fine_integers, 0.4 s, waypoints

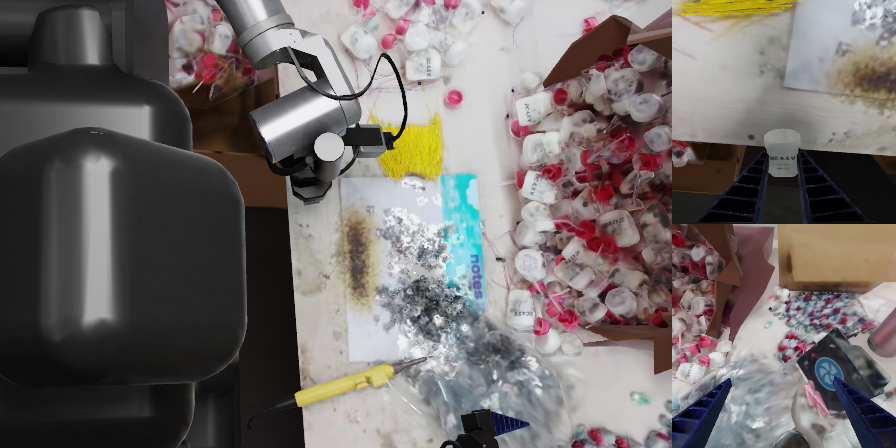R 449 -218 175, 82 13 -55, 16 -99 1, 103. L 175 203 49, 0 0 -100, 13 -99 0, 28. Camera 207 -105 1261, 1 19 -98, 100 -5 0
44911,-21831,17498,-26978,-2289,-14500,10340,17540,20307,4914,31312,2103,-13,2810

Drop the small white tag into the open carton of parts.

44911,-21831,17497,-26978,-2289,-14500,10340,13163,33651,4557,31334,1873,-55,0
